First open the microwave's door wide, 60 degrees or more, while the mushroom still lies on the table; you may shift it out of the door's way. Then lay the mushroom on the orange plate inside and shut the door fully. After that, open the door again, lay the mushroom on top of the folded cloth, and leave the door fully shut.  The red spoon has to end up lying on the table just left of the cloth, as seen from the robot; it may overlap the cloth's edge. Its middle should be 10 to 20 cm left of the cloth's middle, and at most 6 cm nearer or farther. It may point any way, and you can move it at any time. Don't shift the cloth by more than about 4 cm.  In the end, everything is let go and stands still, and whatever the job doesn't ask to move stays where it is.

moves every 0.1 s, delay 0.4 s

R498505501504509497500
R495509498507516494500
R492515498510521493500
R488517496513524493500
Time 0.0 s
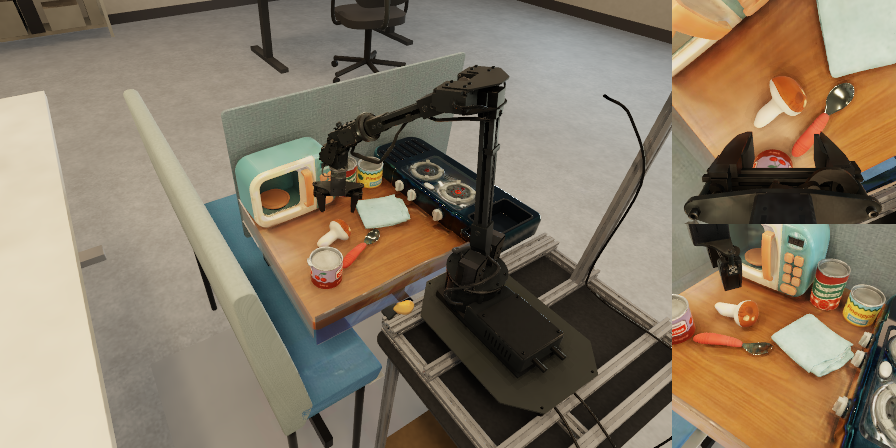C541 R503638421499600503600501495052

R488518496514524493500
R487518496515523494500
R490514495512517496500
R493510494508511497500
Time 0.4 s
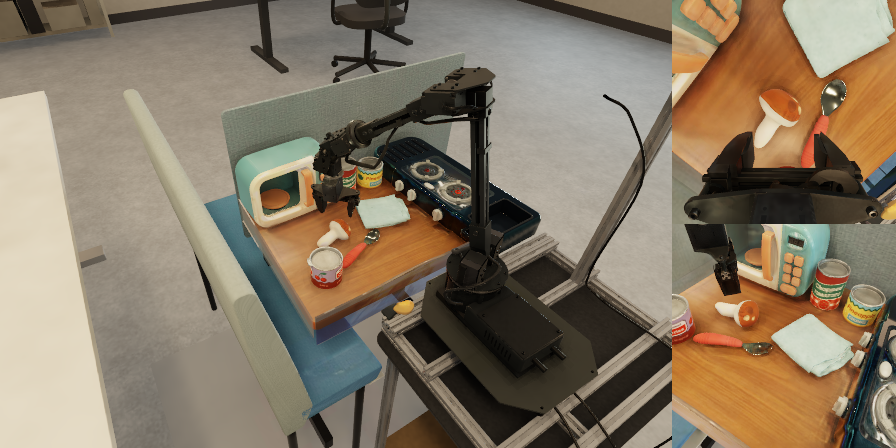C541 R502643423512598515591495459052

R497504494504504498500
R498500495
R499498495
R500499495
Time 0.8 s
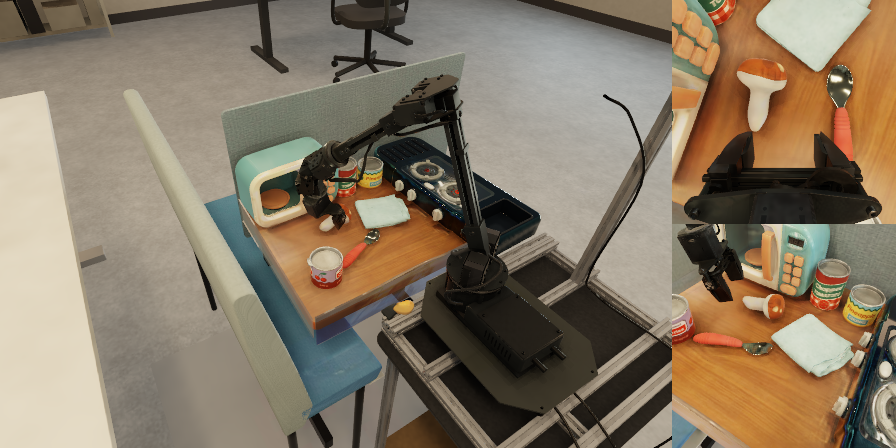C541 R498649424523593527575501434052

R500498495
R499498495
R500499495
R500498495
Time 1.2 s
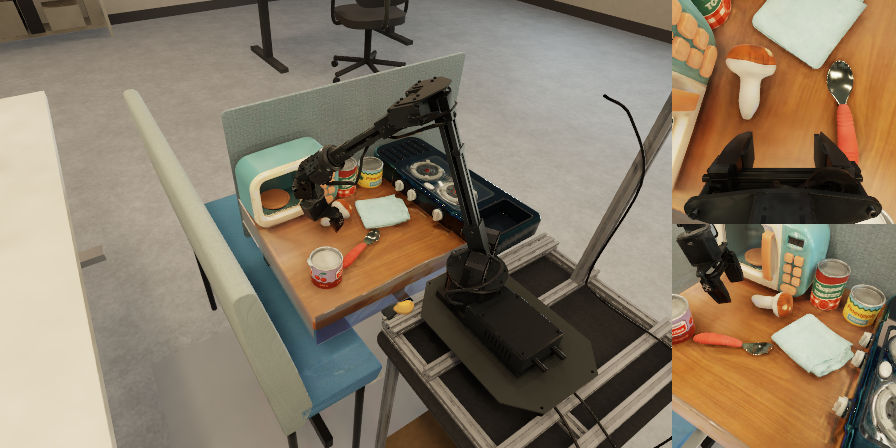C541 R498650424524593528575501434052

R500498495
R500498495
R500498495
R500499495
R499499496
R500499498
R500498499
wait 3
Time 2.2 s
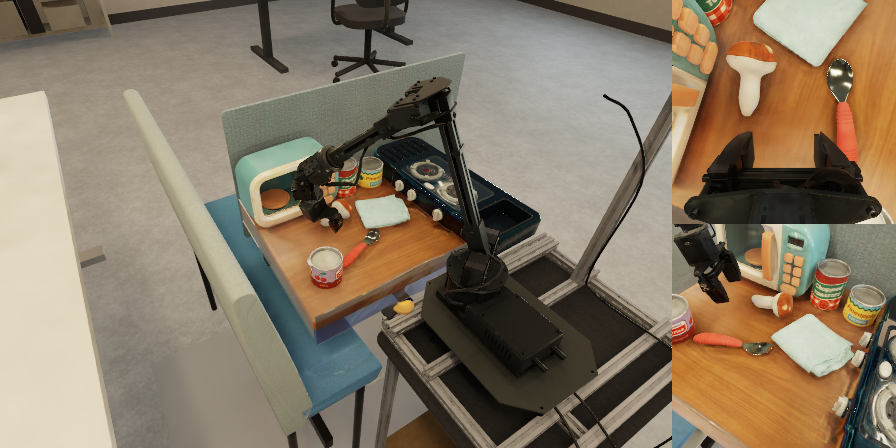C541 R498650423524593528576500434052

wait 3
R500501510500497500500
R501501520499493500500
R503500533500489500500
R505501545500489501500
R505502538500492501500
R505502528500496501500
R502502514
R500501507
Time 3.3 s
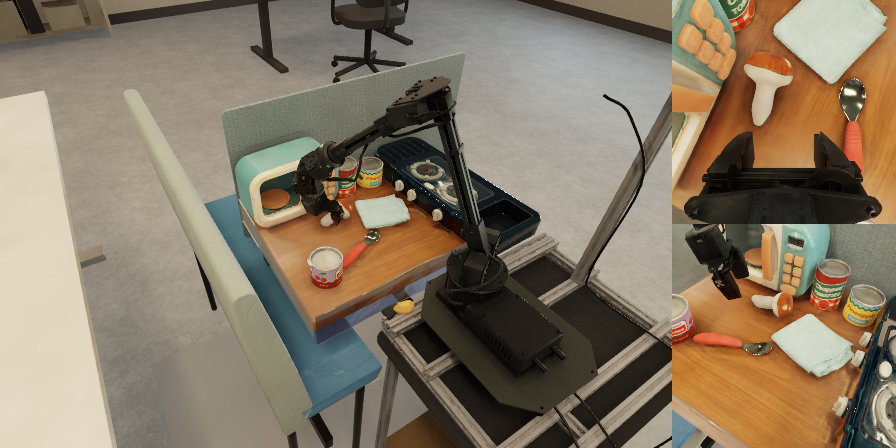C541 R498649432521593531585499447052

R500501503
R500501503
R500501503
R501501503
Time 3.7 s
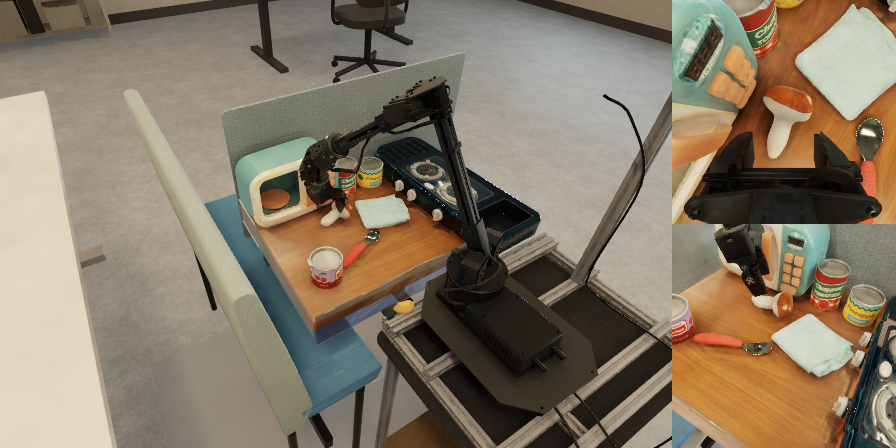C541 R499649439520593532587499450052

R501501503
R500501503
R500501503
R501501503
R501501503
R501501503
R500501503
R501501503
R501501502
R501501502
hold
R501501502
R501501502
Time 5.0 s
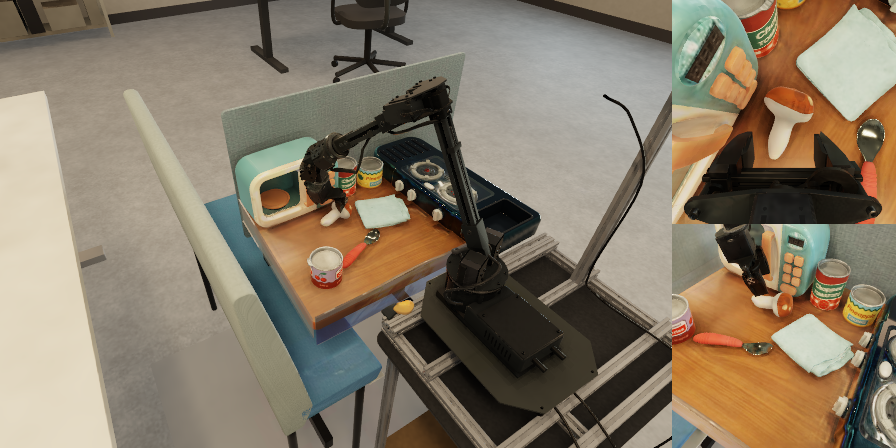C541 R499649439519593532587499451052

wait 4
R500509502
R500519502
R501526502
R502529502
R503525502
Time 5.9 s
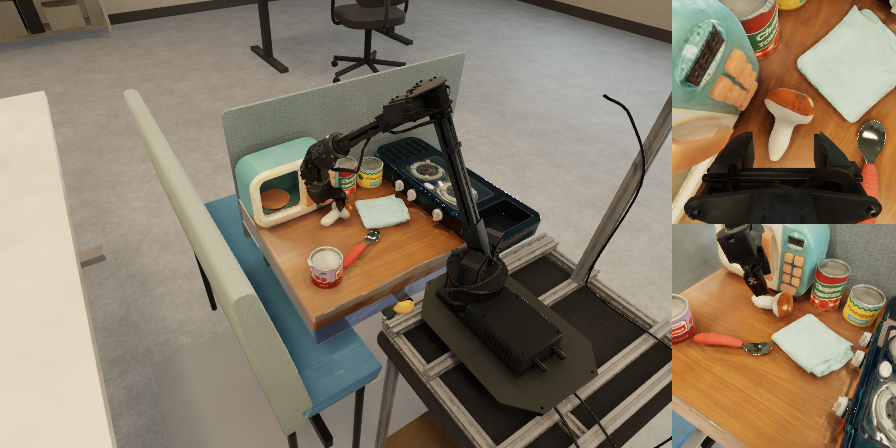C541 R499650440518593532587500451052

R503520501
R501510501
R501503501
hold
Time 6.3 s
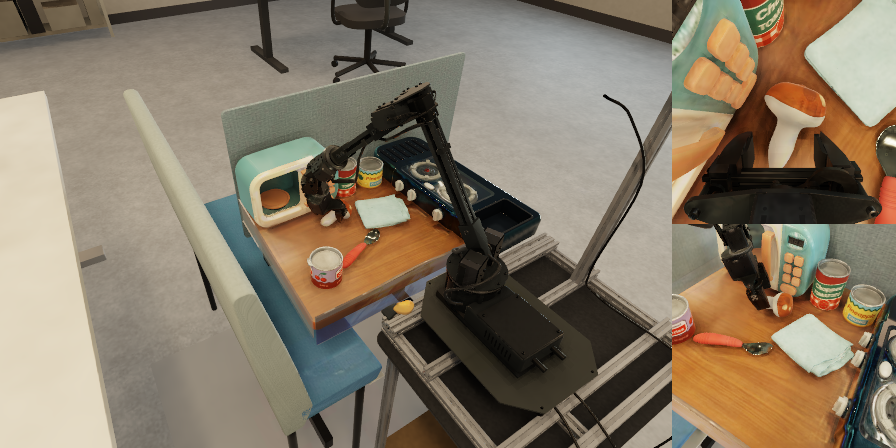C541 R499661440518593532588499452052

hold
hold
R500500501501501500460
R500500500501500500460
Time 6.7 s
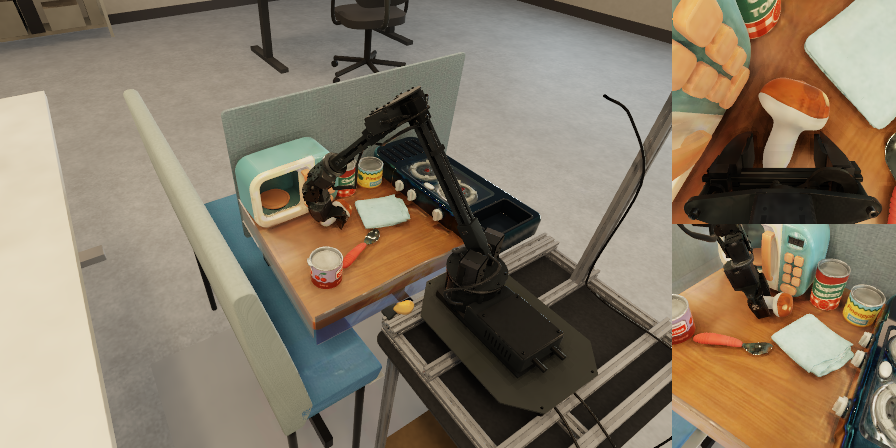C541 R500663440519593532588498452052

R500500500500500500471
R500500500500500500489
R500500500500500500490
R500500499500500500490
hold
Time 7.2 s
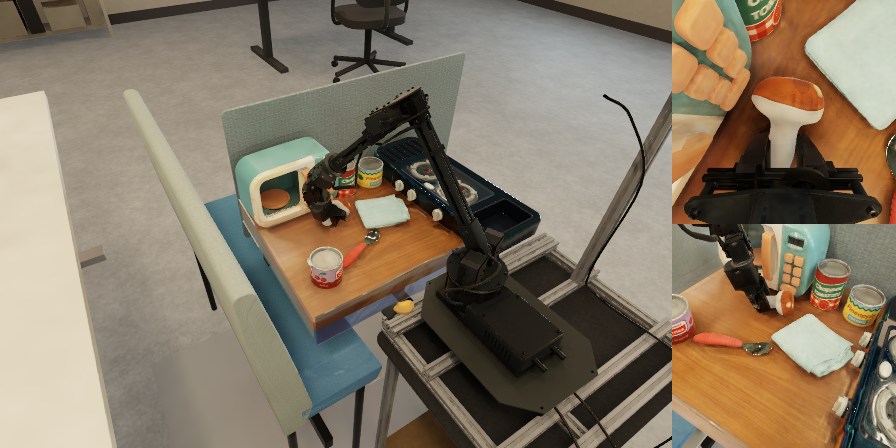C541 R499663441519593532588499452021

hold
R502489499
R503478498500499500490
R506479498499492500490
R510485497499485501490
R512495495498475500490
R510498496499466500490
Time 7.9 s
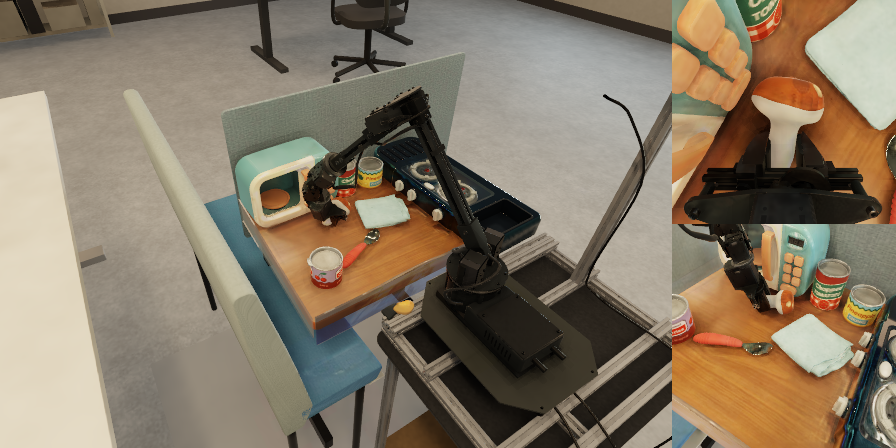C541 R499660441518592534588501453021

R508503497500468501490
R507508498501472500490
R505514499501484499490
R504519499500494499490
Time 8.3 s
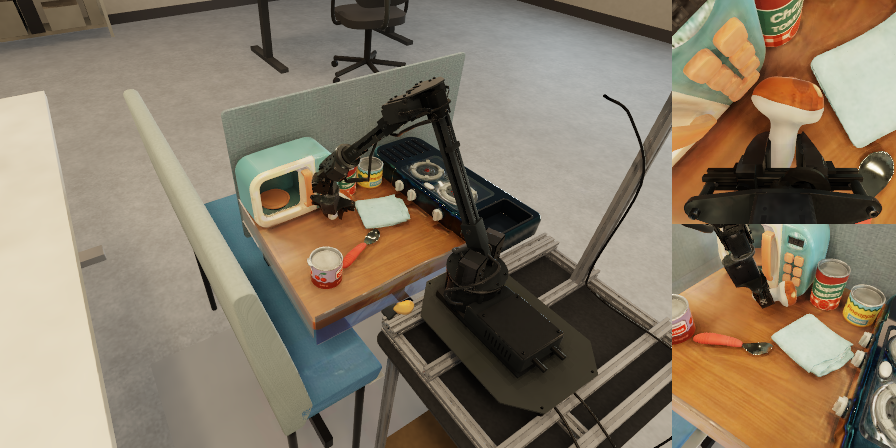C541 R502657439505593536599499487021

R502512499
R504507498
R502501499
hold
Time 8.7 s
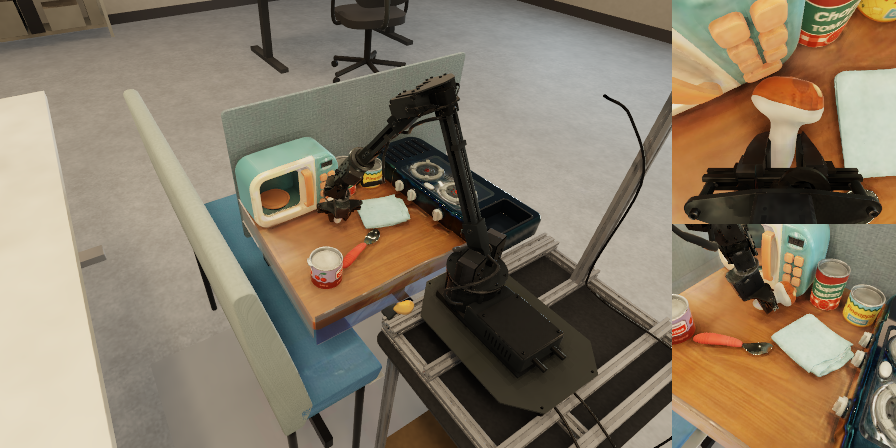C541 R503661440494592538599500515021

hold
R501501500500500500524
R501501500500500500524
R502501499500500500517
hold
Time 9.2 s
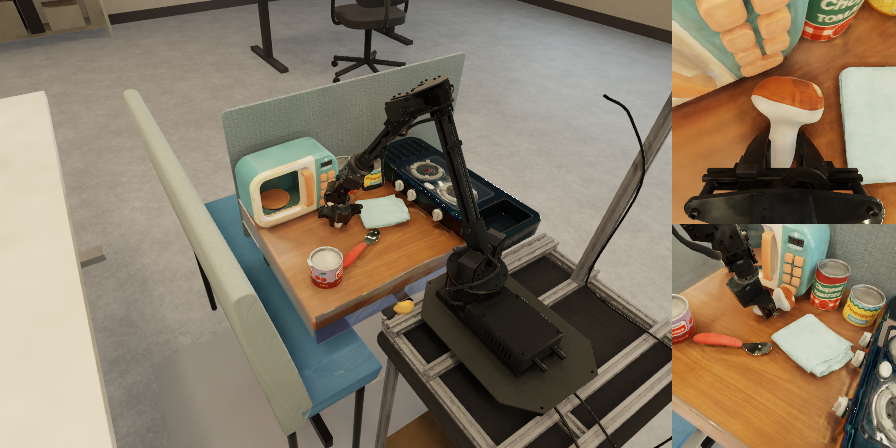C541 R504662439495593537599500515021

hold
hold
hold
R500488498
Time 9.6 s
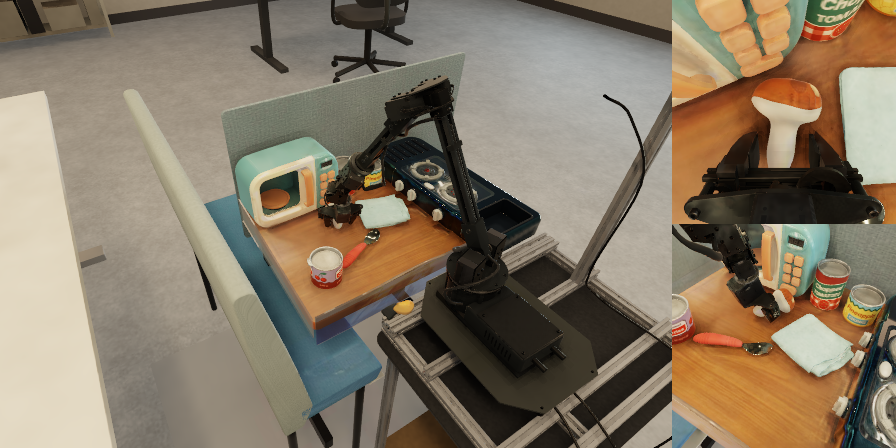C541 R504663439494592538599500515044

R500475497
R496466496500497500500
R491463497501493501500
R478468499502481501500
R467471503504471502500
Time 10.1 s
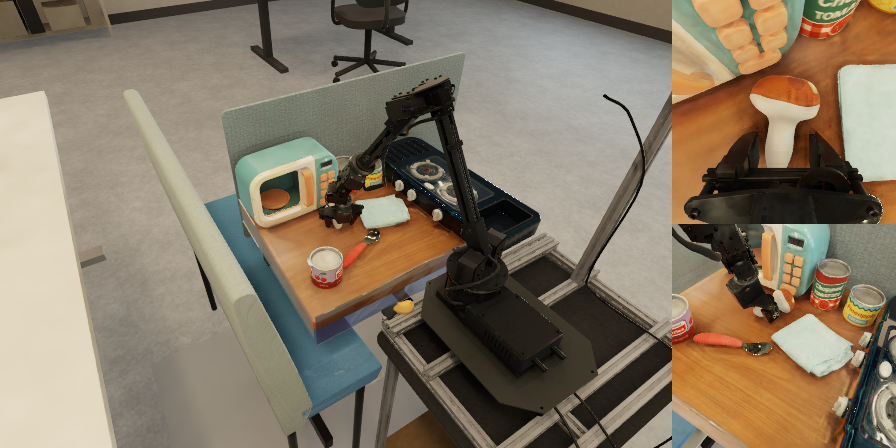C541 R504660439494593537599500515044

R465480511503476502500
R467488517502484502500
R475495518501493502500
R484505515
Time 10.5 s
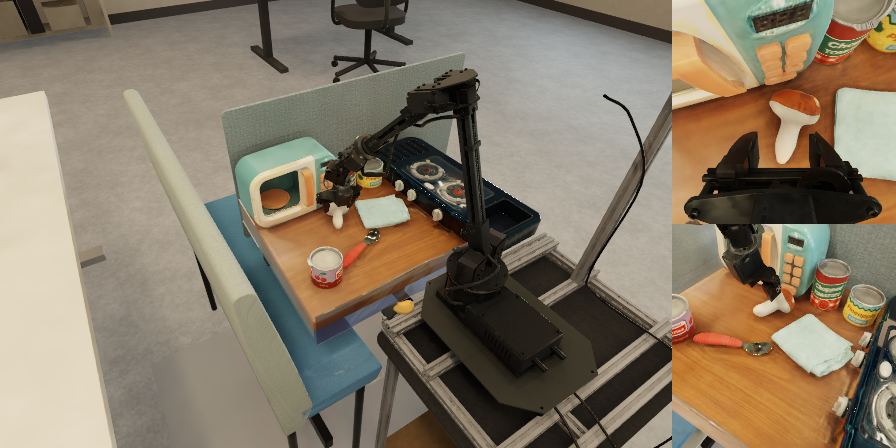C541 R499648439486592537592499539044

R492505507
R497502502
hold
hold
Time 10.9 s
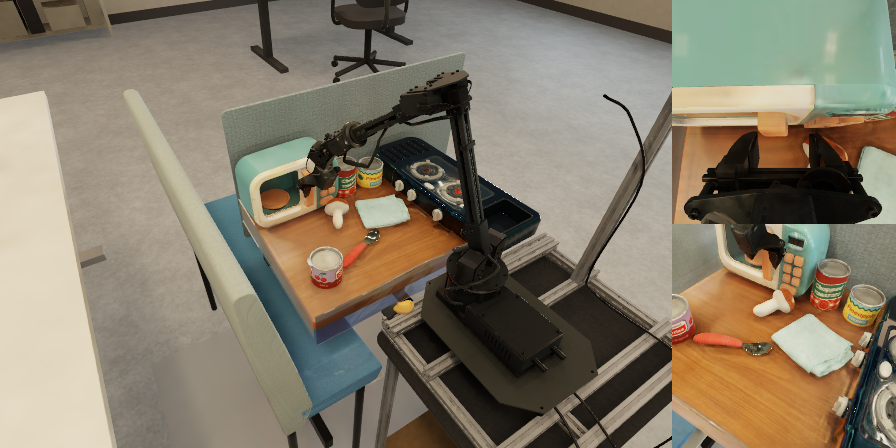C541 R489643446477590538586500551044

hold
R508499488499500499508
R515497476499500499508
R525503477498509499505
R528505486498517500500
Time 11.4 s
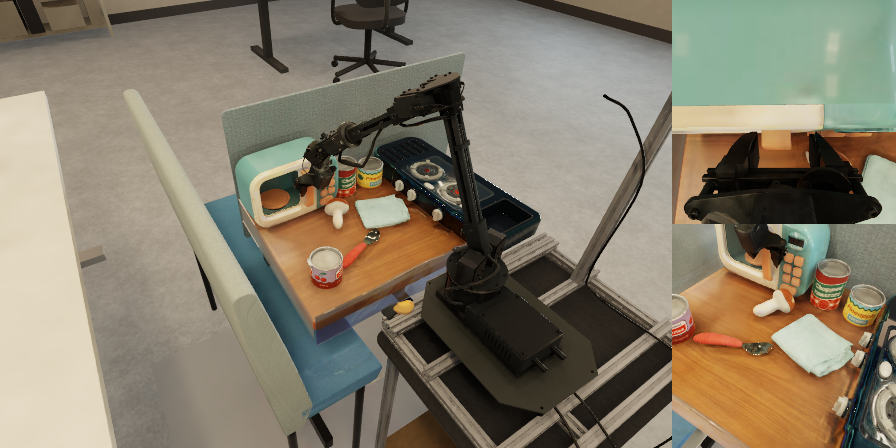C541 R487644447477590538586500552044

R527511493498520499500
R524513499498521499500
R513507501499511499500
R506502501
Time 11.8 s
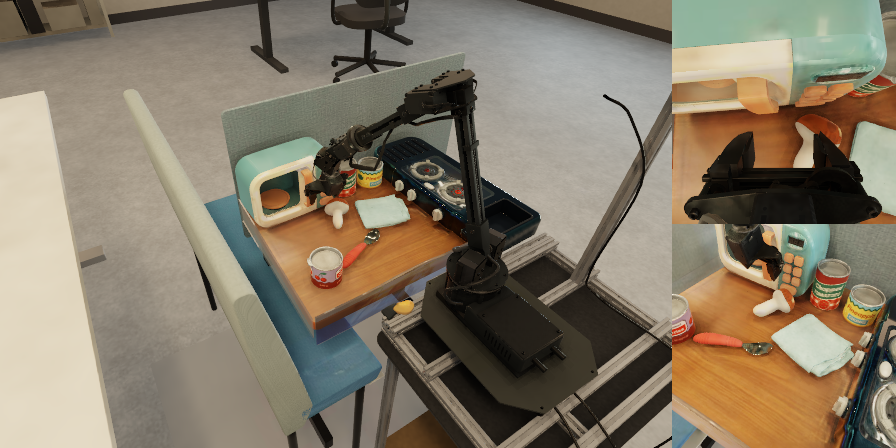C541 R496646441483592536591500542051

hold
hold
R500510500
R500519501
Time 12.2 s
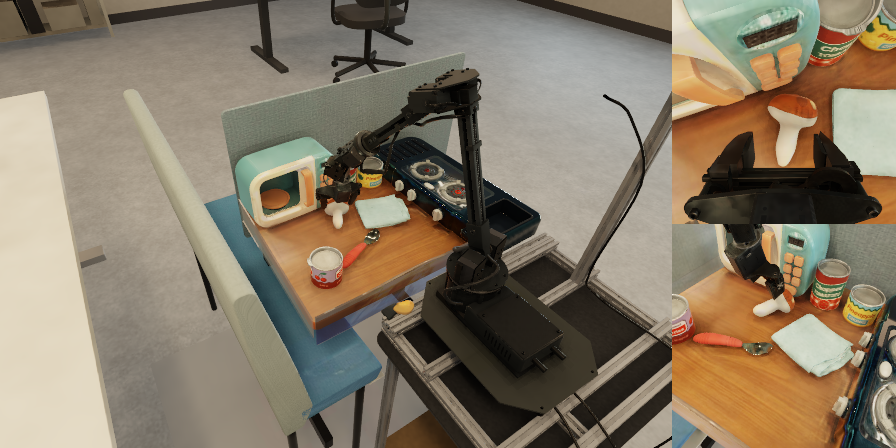C541 R502649440491592537598501522051

R501528500
R501531500
R501527500
R502522500
R501511500
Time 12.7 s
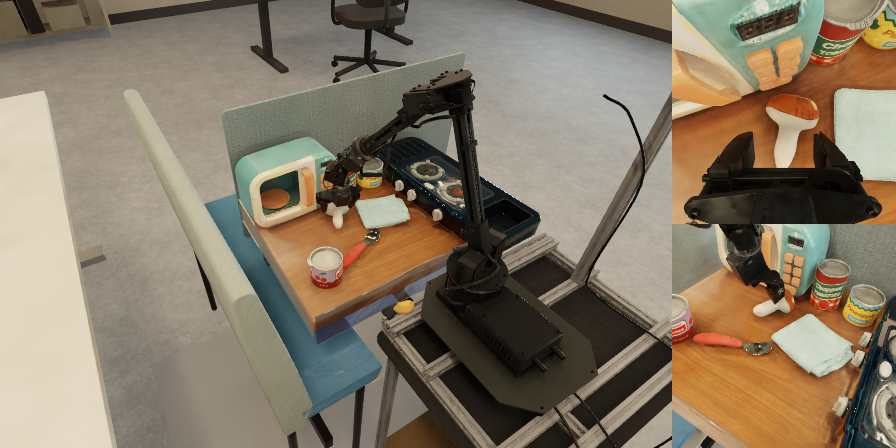C541 R502654440492592538597500522051

R500504500
hold
hold
R499500500500500501460
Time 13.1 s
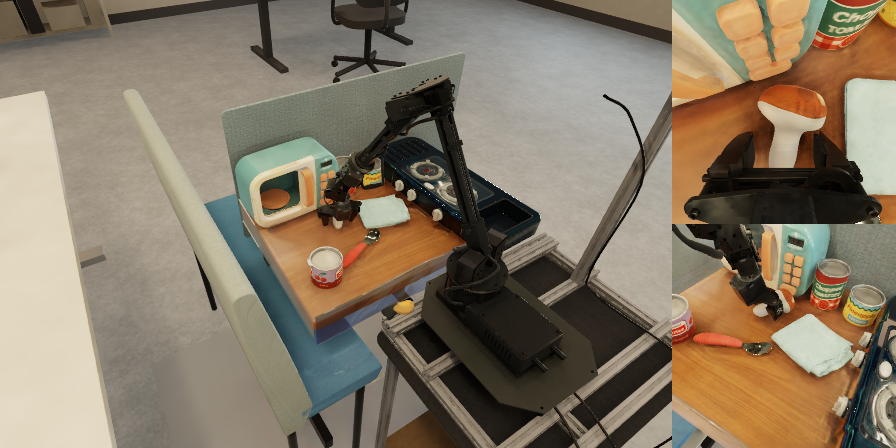C541 R503663440493593537597499522051

R499500500500500501460
R500500500500500500472
R499500500500500500489
R499500500500500500489
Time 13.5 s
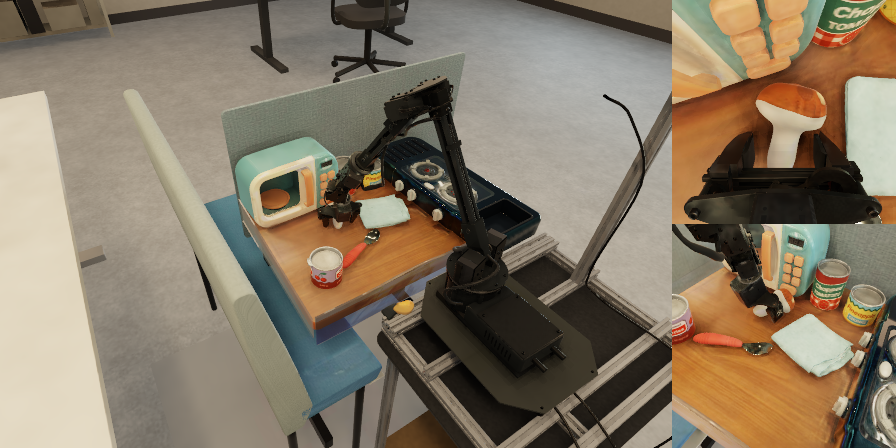C541 R503663440493593537597499522045

R500501500500500500489
hold
hold
R501490500
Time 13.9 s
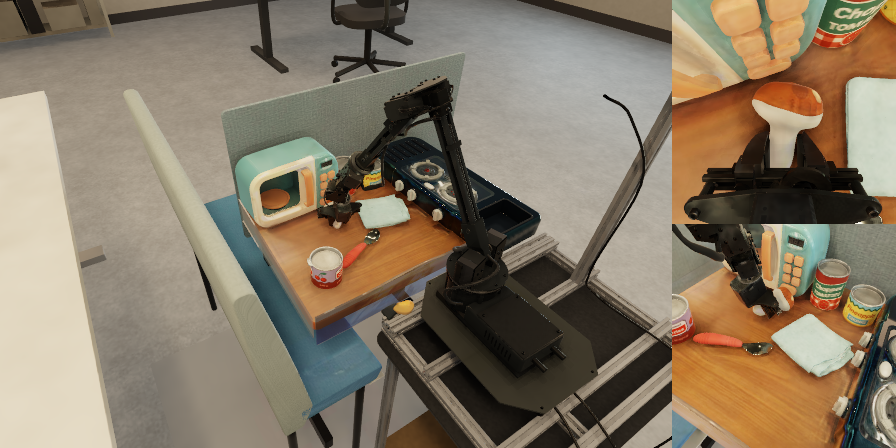C541 R503663440492593537597499522023

R501480500
R504480501
R508483501
R510499500
R509509500
R506516499
R503519499
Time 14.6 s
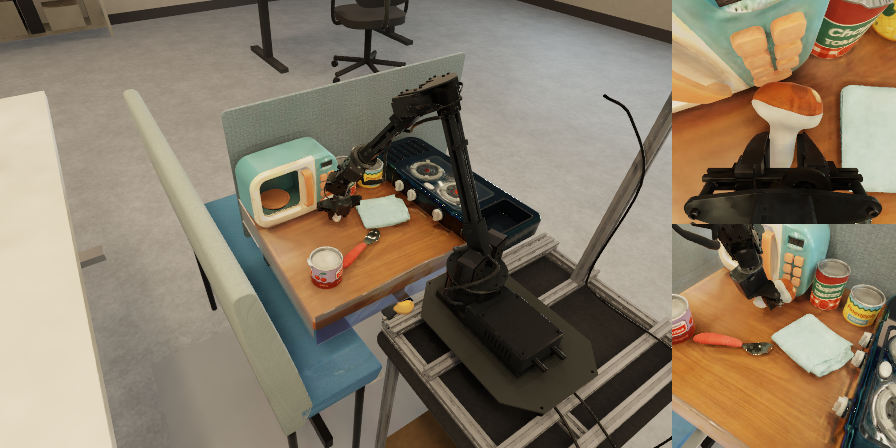C541 R503658441491592538597500523023

R502513498
R501506498
hold
hold
